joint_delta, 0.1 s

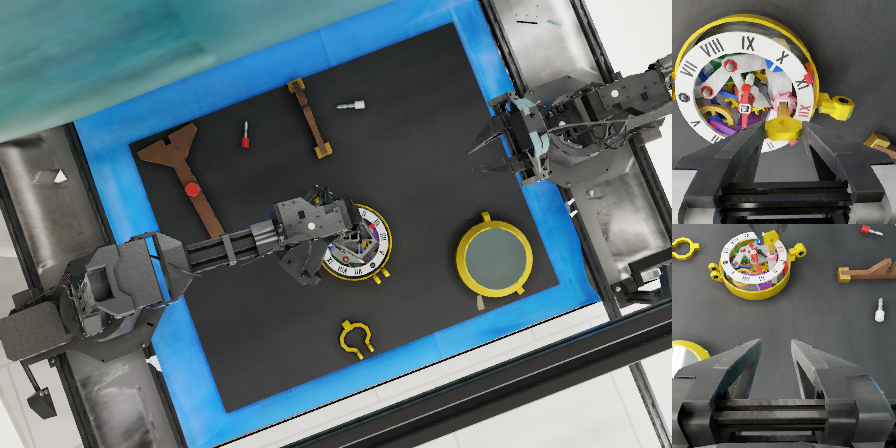R joints 5 -66 69 -6 32 7, -2 -248 202, -1 82 -58, 100 1 1, 22. L joints -3 24 -3 0 68 150, -21 6 96, 0 -2 -100, 89 45 0, 29. Camera -108 43 1361, 7 -2 -100, -35 -94 0

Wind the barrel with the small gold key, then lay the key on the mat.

L501511498498499502471
